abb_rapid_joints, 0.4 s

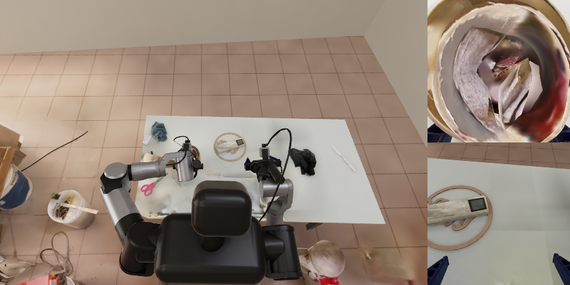R joints -12 -8 -8 -137 -14 87 -93, 445 -229 155, 81 10 -58, 13 -99 1, 103. L joints -72 51 -71 -110 50 78 8, 433 116 67, 44 1 -90, 1 -100 0, 80. Camera -109 4 1286, 49 -1 -87, 1 -100 2
T_ROB_R: MoveAbsJ [-11.8,-8.1,-7.6,-137.5,-13.8,87.1,-92.6], vmax, fine, tool0;
T_ROB_R: g_MoveTo 103.4;
T_ROB_L: MoveAbsJ [-72.0,51.0,-70.9,-110.1,49.5,78.4,7.9], vmax, fine, tool0;
T_ROB_L: g_MoveTo 80.4;

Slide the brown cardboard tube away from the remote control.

T_ROB_L: MoveAbsJ [-72.4,47.3,-71.1,-97.8,44.4,71.8,12.2], vmax, fine, tool0;
T_ROB_L: g_MoveTo 79.9;
